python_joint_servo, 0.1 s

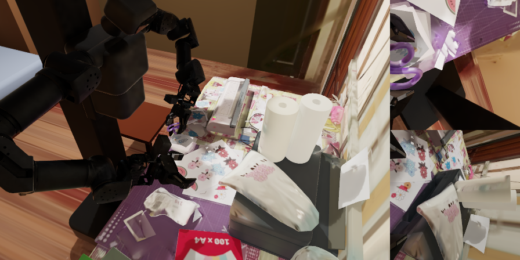R joints 10 -87 35 -131 -56 -7 -6, 365 -187 237, 65 65 -40, 71 -71 0, 107. L joints 10 66 -47 -131 -13 16 -52, 129 132 65, -24 -53 -81, -91 41 0, 75. Camera 600 -723 961, -28 68 -68, 92 38 0
right.servo_j([0.173, -1.516, 0.603, -2.284, -0.981, -0.121, -0.109])
right.gripper.move(0.107)
left.servo_j([0.170, 1.151, -0.822, -2.282, -0.225, 0.271, -0.909])
left.gripper.move(0.075)

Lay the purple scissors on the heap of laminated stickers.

left.servo_j([0.301, 1.354, -0.699, -2.237, -0.020, 0.205, -0.686])
left.gripper.move(0.060)
